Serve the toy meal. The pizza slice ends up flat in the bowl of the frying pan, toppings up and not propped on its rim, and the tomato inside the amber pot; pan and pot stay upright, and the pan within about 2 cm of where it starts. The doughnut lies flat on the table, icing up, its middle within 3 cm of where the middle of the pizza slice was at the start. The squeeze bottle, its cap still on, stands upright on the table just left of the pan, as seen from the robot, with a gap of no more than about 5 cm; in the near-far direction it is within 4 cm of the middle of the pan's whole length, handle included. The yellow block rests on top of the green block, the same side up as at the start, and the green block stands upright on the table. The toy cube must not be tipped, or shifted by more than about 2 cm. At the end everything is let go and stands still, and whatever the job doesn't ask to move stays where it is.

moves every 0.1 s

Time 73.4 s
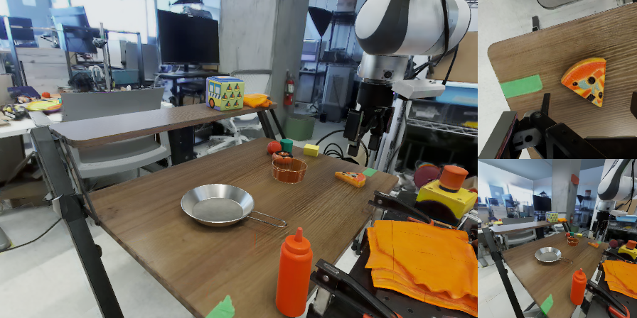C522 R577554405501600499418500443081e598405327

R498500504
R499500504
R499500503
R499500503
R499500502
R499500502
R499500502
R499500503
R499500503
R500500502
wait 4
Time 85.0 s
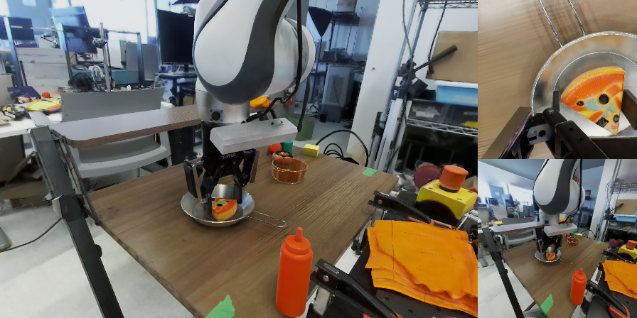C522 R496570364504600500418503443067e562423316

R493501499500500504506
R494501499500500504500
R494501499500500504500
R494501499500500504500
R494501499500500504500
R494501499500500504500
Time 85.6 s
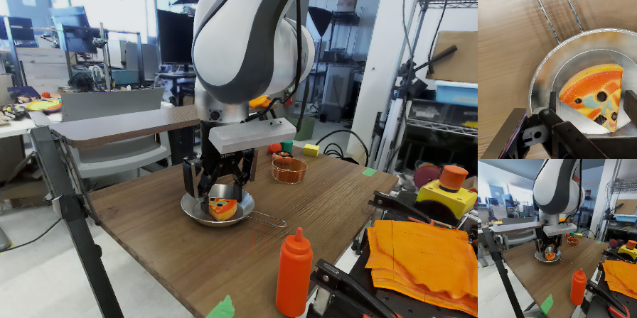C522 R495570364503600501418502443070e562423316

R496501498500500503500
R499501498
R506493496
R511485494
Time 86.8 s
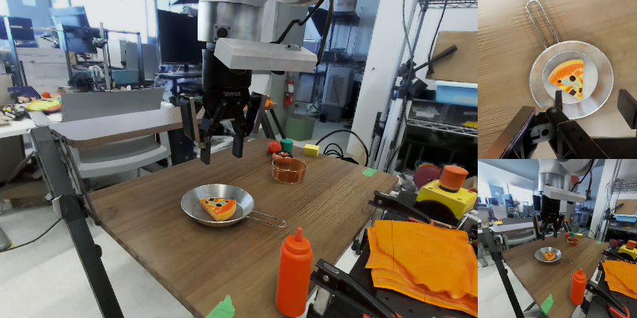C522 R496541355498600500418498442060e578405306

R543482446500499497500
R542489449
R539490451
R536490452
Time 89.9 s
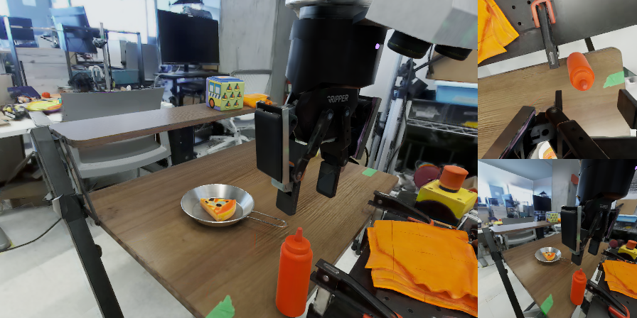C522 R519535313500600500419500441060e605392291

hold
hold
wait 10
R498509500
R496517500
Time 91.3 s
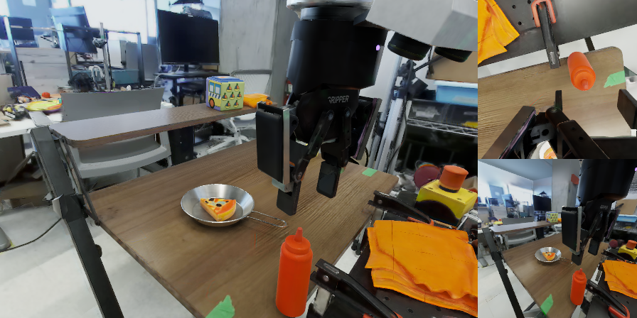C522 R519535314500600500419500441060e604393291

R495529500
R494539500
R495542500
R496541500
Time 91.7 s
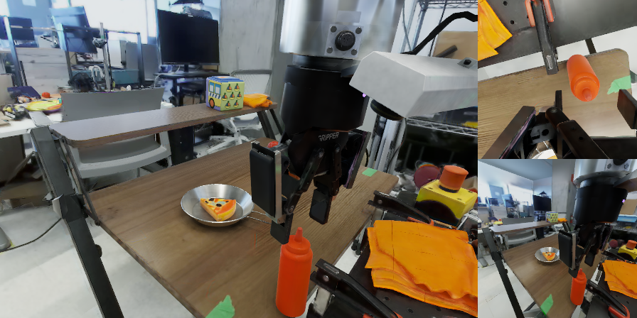C522 R519545314499600500419500441060e596395293

R496535500
R495529501
R495521501
R495515501
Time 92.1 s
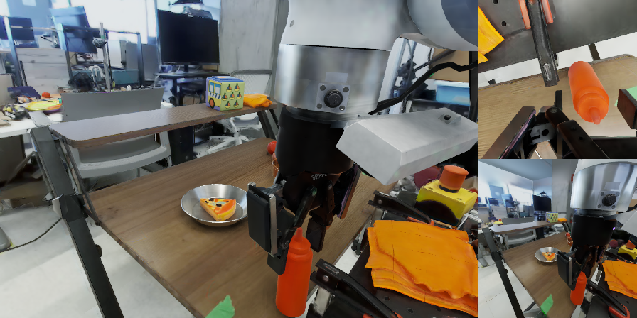C522 R519554314500600500419500441060e587398295

R495508501500500500460
R496503501500500500460
R496501501500500500460
R497499501500500500460
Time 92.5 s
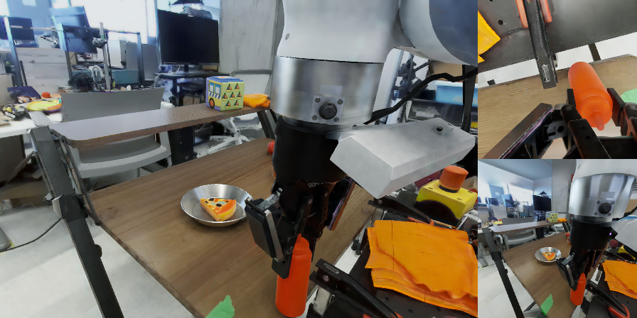C522 R518556314500600500419500441037e585399296

R497499501500500500463
R498499500500500500464
R498499500500500500464
R498499500500500500464
R498499500
R498499500
R498500500
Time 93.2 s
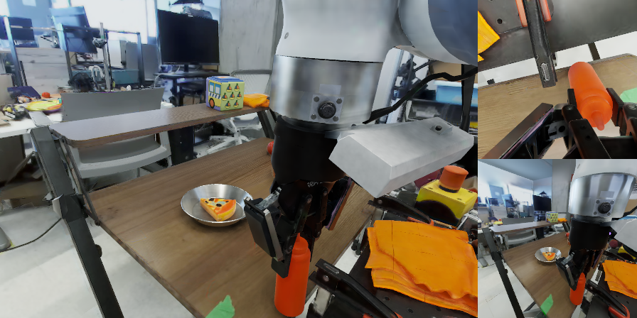C522 R518555314500600500420500441036e585399296

hold
R502492499
R506485498
R498473503
R490462509
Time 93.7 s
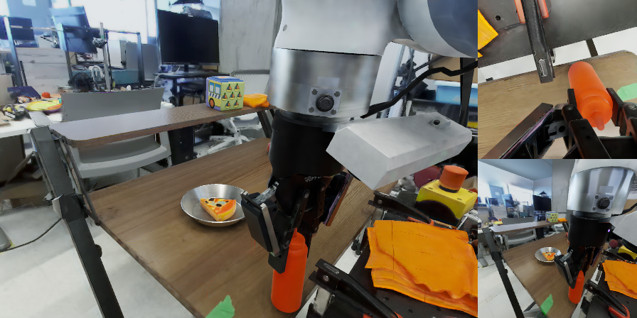C522 R517553314499600501420500441036e586399296

R479466516
R471473522
R470484524
R468494526499499497490
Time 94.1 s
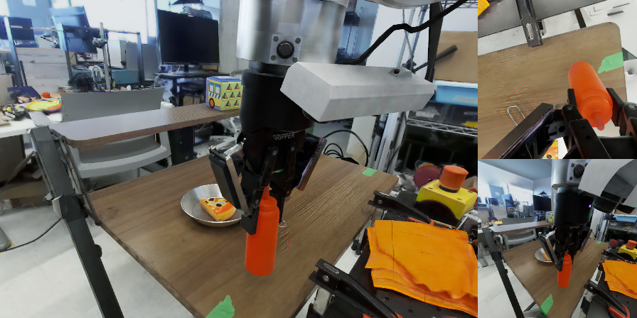C522 R509545319497600502419499441036e589398295

R466502527498499497490
R466506525498499497490
R463507526498499497490
R463507524497499497490
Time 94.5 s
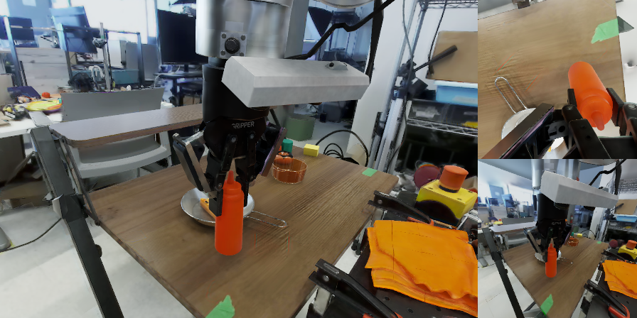C522 R497545327498600503419500442036e581402299

R464506522497499497490
R473505516497499497490
R477504513497499497490
R481503510497499498490
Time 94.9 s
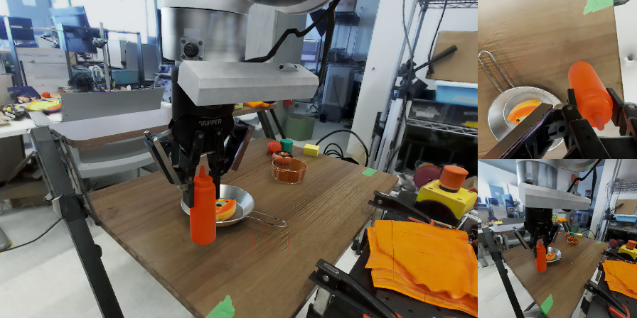C522 R490546333498600503419500442036e575406301

R483502509497499498490
R485501508497499498490
R488501507497499498490
R490500505496499498490
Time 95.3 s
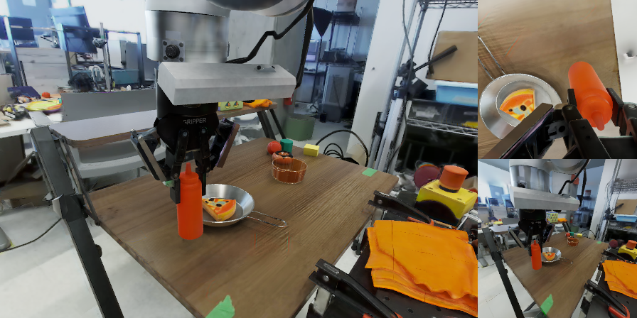C522 R484547336498600503419501441036e572408302

R491500505496499498490
R492500504496499498490
R492500503497499498490
R494500502497499498490
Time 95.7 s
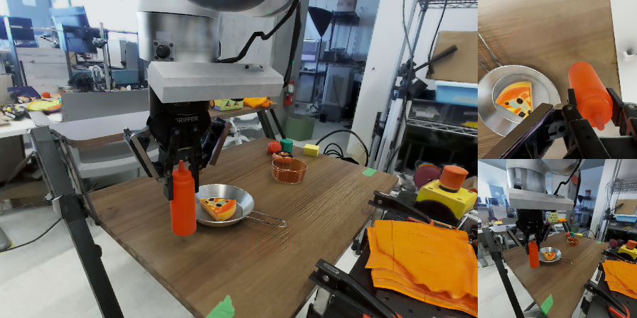C522 R482547338498600503419501441036e570410303

R497500500497499498490
R499500499497499498490
R501499498497499498490
R502499498497499498490
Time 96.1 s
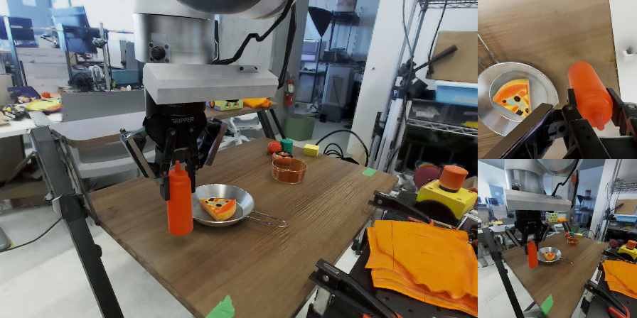C522 R480548338498600503419501441036e569411304

R502498498497499498490
R502498498497499498490
R502498498497499498490
R502498498496499498490
R502499498496499498490
R501499498497499499490
R501499498
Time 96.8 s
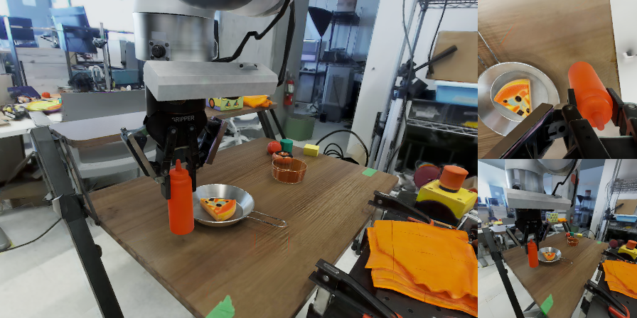C522 R481547339499600502419501441036e569411304

R501499497
R501499497
R501499497
R501499497
R501499497
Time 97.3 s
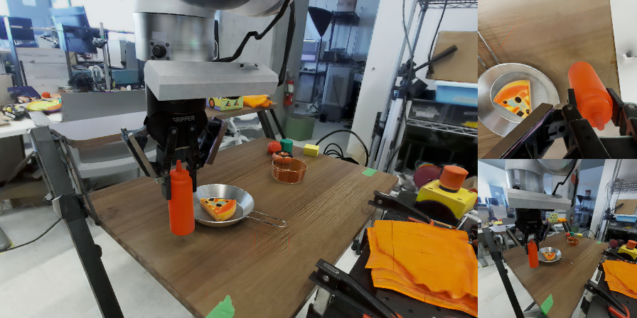C522 R481547338500600501419500441036e569411304

R500499498
R500499498
R500500498
R500500498
R500500498
R500500498
R500500498
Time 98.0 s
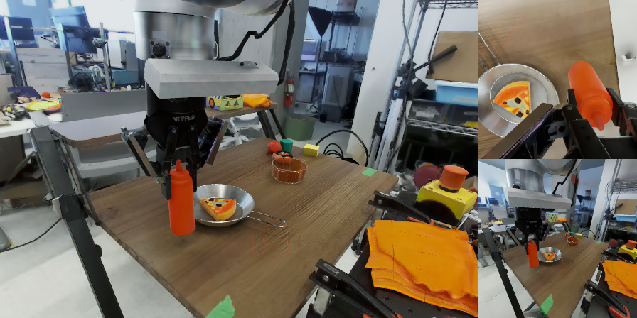C522 R481547338500600500420500441036e569411304

hold
hold
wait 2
R497506502
R495513503
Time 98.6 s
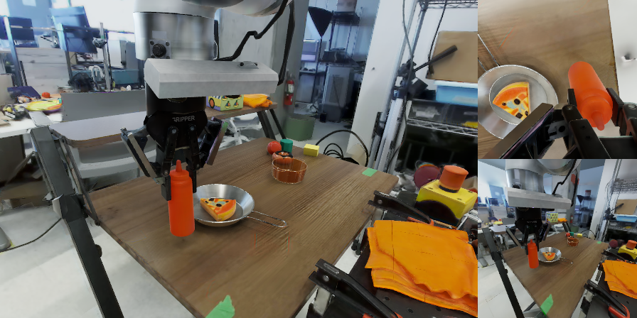C522 R481548338500600500420500441036e569411304

R495518503
R495522503
R495520503
R494517503
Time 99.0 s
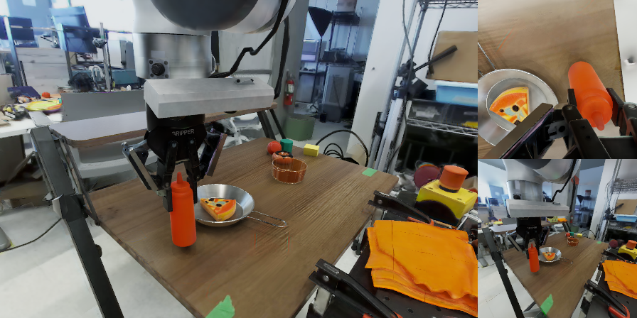C522 R481553338502600499420501441036e566414305

R493511503501500502518
R493506502501500502518
R494503502501500503518
R494502502501500503511
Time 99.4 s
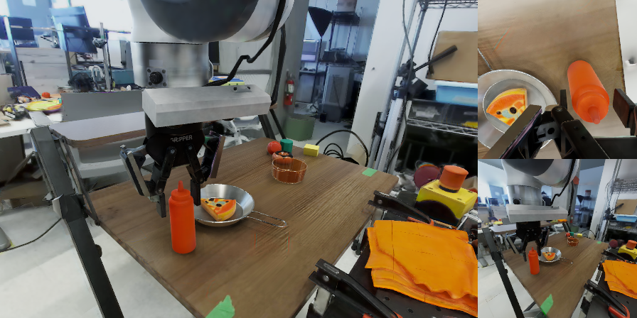C522 R481554338502600499420501441053e565415306

R495502502
R496502502
R496502502
R496502502
R496502502
R496502502
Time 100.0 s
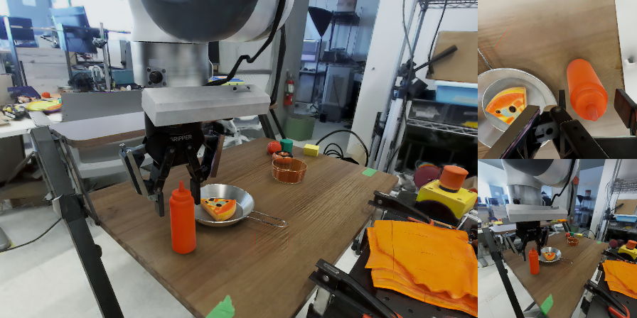C522 R480554339502600499420501441054e565415306

R497502501
R499502500
R505493498
R511483495
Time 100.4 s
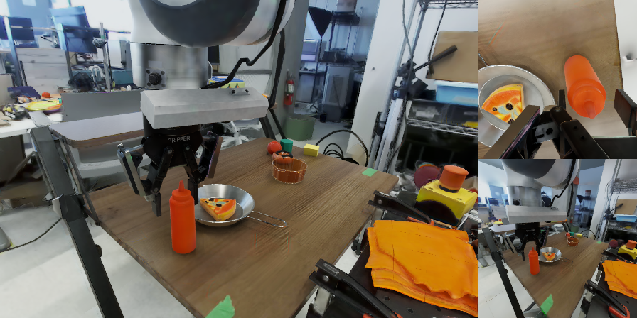C522 R479555339500600500420500441054e565415306

R512461495
R512440495
R519441508500500499529
R528450519500500498529
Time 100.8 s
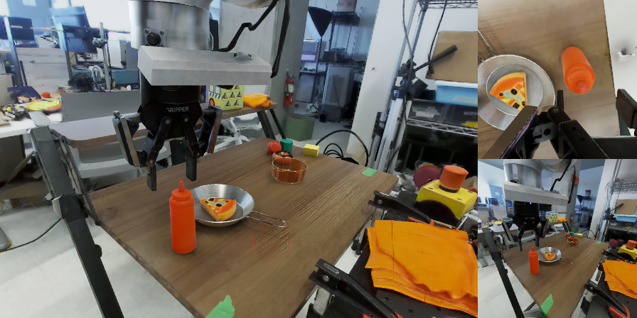C522 R479543340498600500420498441061e570410305

R535466527500500497526
R540485534500501497517
R540496537499500496508
R539502537499500497500
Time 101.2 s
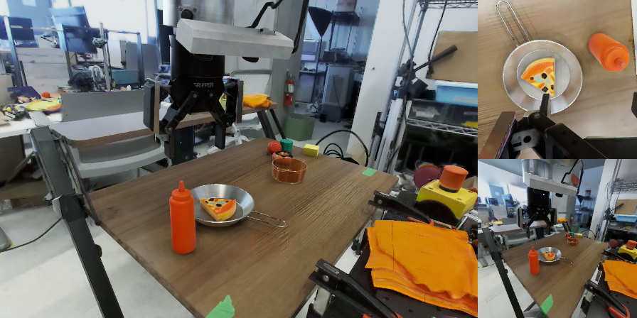C522 R487538351498600501419499441083e576407307

R531501527
R528501527
R527502528
R529503533
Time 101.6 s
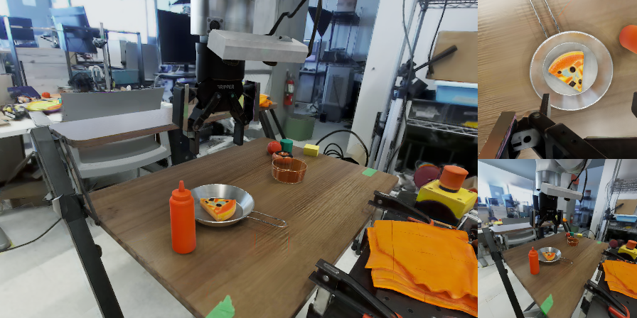C522 R494540361499600500419499441083e577407310

R524503528
R524504530
R523506532
R525508536
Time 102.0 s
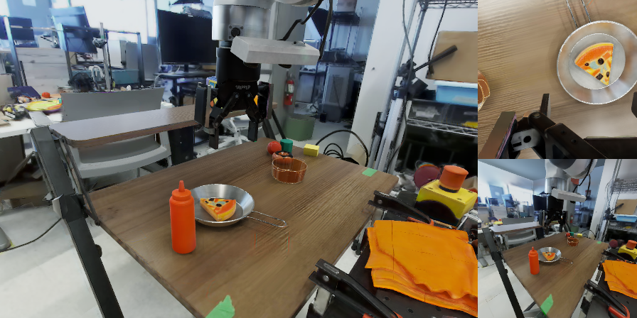C522 R501541370500600500419499441083e579407313

R521507530
R521507533
R520506534
R521507539
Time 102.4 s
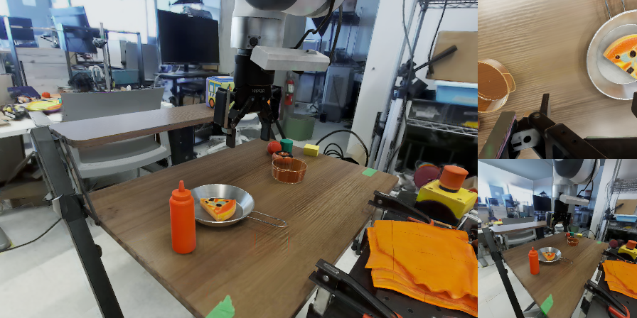C522 R508543380500600499419499441083e579408317

R516505533
R516506536
R516506537
R519507542
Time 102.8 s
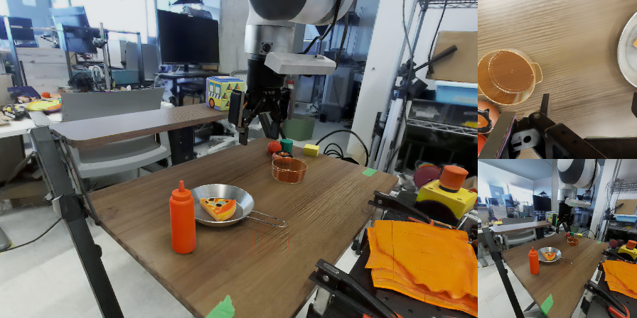C522 R514545390499600499419499441083e580410321

R515506535
R517507537
R517507538
R519507542
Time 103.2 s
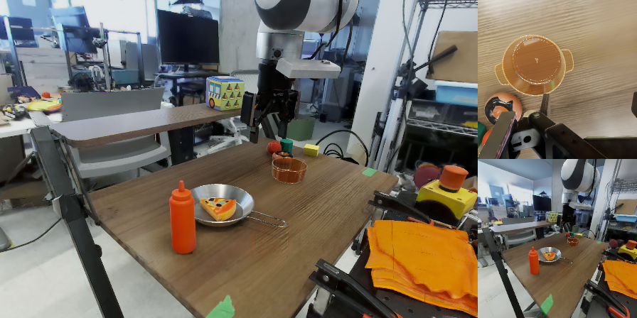C522 R520547400499600500419499441083e581412325

R515506535
R516506536
R517506537
R519506539
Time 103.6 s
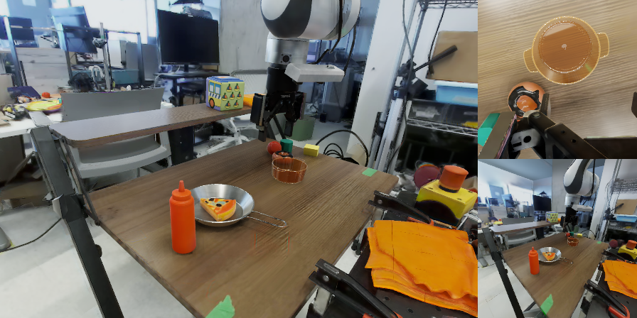C522 R525550410498600501419499441083e581416330

R517505534
R515505530
R513504525
R511503522
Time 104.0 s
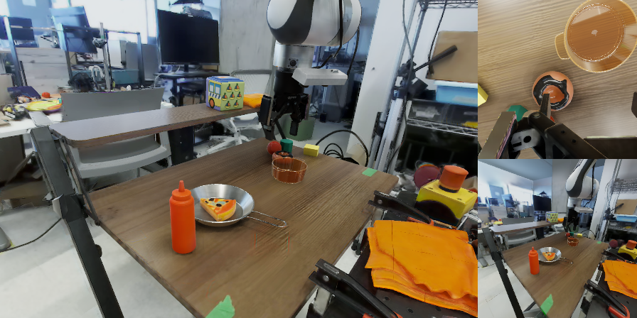C522 R530551418498600502419499441083e582418334

R509502519498500497500
R508501516498500497500
R507500514
R506500512
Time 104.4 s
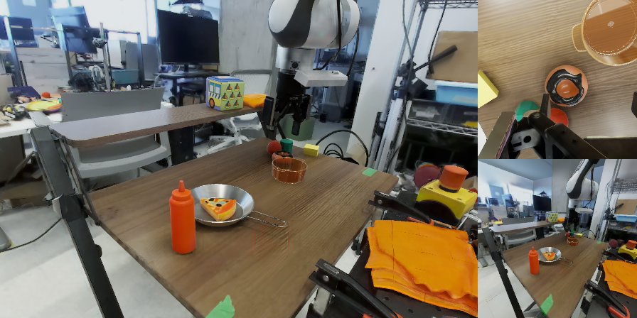C522 R532553423498600501419500441083e582421337

R507499511
R507499510
R507499510
R506499508
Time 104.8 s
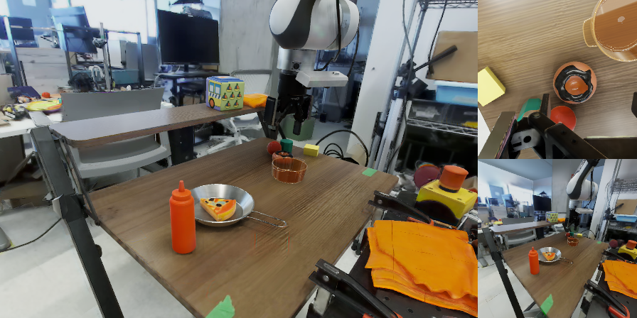C522 R534553426499600501419500441083e582422338

R504498505
R503498503
R502497501
R502497501
R502497500
R502497500
R502497500
R502497500
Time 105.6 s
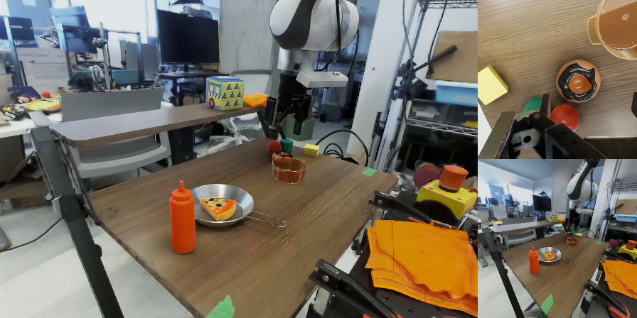C522 R535553427499600501419500441083e582423339

R502497500
R501497501
R501498501
hold
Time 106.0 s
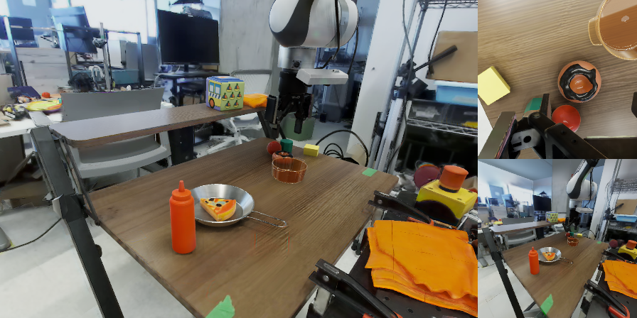C522 R535552427500600500419500441083e582423339

hold
hold
hold
hold
hold
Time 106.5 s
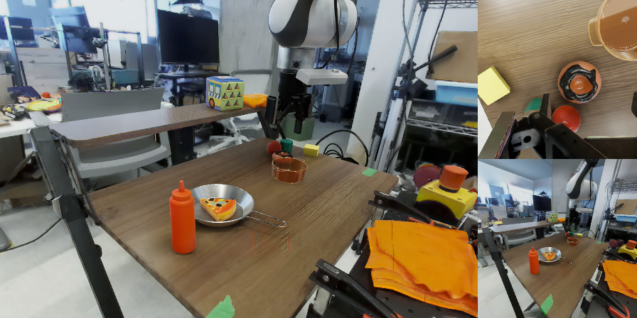C522 R535553427501600500419500441083e582423339

hold
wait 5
R498510504
R497519508
R497532508
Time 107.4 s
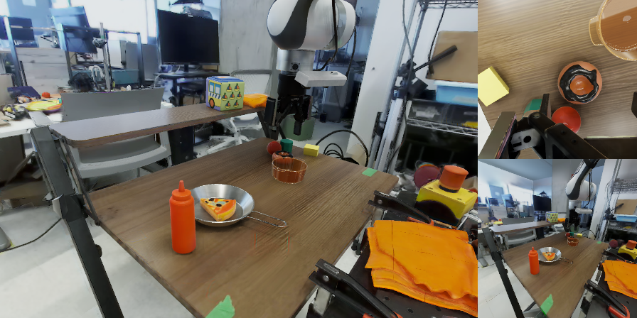C522 R535555427501600499419500441083e581425340

R497541508
R498541508
R497538509
R497528509502500502500
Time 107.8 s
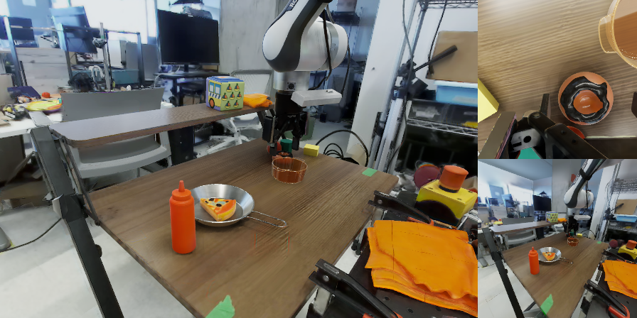C522 R535566427503600498419501441083e578431343

R496520508502500503500
R496511508503500503460
R496505507503499503460
R496501506502499503460
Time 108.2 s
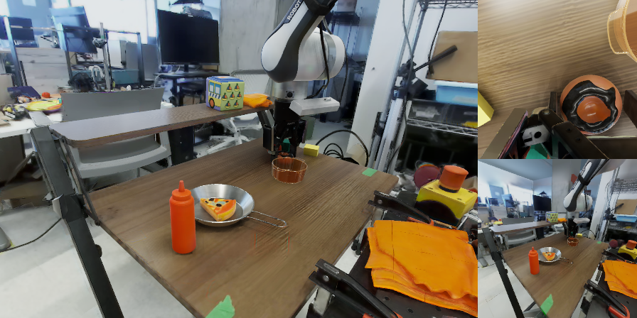C522 R535570428503600498419501441070e577434344

R496500505502499503460
R496500505502500503460
R497501504502500503460
R497501504502500503460
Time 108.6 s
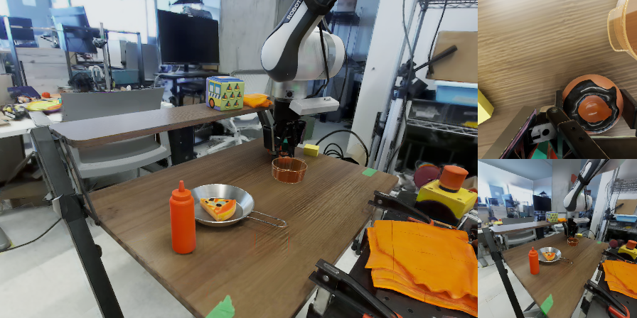C522 R535570428503600498419501441059e577434344

R497501504502500503460
R497501504502500503490
R497501504502500503490
R498501502
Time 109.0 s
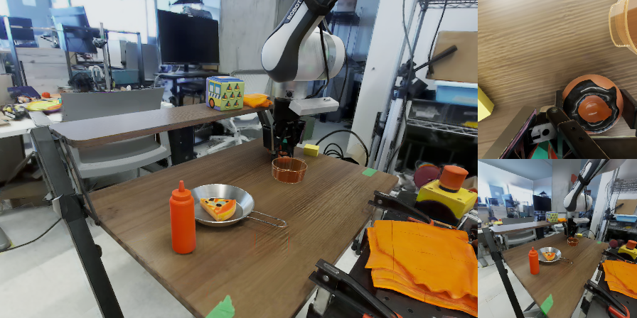C522 R534570430501600500419501441059e577434345

hold
R503493494
R506485488
R507465486
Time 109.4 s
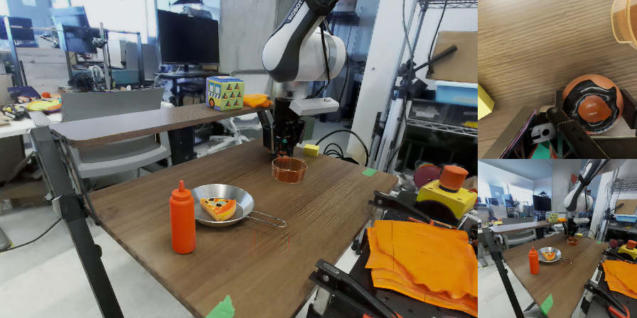C522 R534569430500600500419500442059e578433345

R507445483
R520447477499495500490
R534457468498491499490
R546472462498488498490
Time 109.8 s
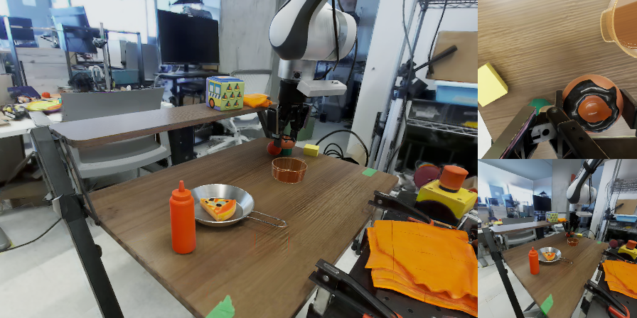C522 R537558428498600502421499438059e582425341

R553487459498487497490
R554495460499487498490
R553499461500486498490
R539498468500490499490
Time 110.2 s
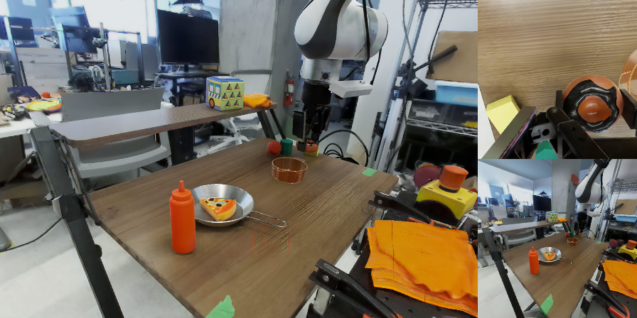C522 R550558421499600500429499429059e588418338

R538497469500489499490
R538497469500489499490
R541498468501488499490
R535497472501490499490
